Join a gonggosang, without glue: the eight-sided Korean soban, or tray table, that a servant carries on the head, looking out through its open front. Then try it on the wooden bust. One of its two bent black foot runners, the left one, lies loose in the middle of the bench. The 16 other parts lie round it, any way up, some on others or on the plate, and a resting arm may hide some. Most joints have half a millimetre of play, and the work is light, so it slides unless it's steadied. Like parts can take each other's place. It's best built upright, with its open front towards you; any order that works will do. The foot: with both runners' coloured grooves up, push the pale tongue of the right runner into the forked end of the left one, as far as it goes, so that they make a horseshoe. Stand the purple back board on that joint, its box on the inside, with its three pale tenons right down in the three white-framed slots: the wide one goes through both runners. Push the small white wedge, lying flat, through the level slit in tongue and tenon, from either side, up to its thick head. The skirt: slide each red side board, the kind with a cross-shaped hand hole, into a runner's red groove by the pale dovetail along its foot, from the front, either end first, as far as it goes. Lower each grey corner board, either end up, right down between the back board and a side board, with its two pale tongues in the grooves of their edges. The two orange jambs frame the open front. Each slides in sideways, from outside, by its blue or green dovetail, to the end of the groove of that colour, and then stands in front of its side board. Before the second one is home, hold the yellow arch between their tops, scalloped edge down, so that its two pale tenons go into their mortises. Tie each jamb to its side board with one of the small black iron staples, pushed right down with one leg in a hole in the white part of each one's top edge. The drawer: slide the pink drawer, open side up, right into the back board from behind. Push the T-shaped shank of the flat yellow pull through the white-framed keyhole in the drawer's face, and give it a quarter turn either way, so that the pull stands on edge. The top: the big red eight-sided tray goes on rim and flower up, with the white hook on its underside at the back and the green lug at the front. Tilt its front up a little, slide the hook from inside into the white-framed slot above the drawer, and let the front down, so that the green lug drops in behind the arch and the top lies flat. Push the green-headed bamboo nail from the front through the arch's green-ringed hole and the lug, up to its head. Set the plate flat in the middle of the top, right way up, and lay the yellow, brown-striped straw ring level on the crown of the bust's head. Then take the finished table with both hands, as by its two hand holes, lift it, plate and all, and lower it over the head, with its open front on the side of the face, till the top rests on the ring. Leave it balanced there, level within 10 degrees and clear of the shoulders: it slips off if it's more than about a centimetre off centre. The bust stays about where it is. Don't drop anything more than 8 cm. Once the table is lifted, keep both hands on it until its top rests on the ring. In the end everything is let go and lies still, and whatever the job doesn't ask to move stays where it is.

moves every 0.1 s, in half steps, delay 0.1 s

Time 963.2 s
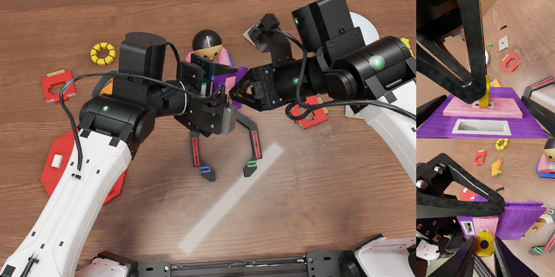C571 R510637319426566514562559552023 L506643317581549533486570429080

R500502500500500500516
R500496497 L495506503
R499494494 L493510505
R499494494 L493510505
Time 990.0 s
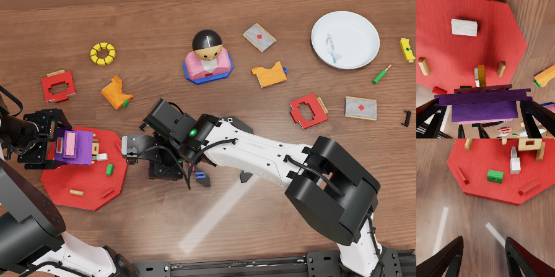C571 R461697301439578487488507599047 L414688313534593513500486599080

L507526495488476483490
L510526490489486488490
L514528488489492491490
L517532485489496491490
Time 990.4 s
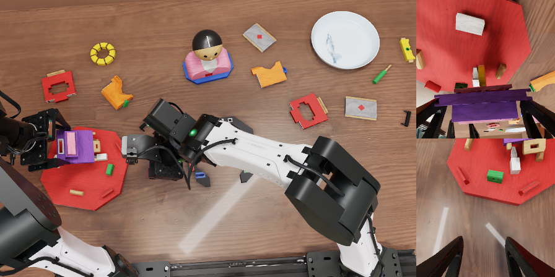C571 R461697301439578487488507599047 L414689313538591514489489599080

L521536481486498492490
L524540476486498492490
L524540476486500492490
L519536477488500493490
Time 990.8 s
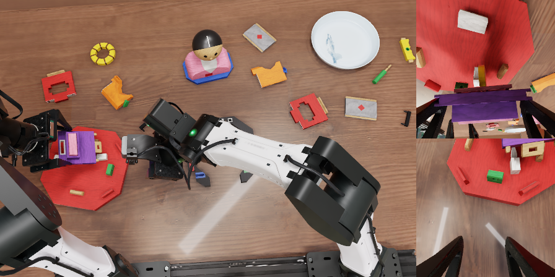C571 R461697301439578487488507599047 L415690313539591513488491599080

L513532480489498494490
L513530480489498494490
L512530482489498494490
L512528482489498494490
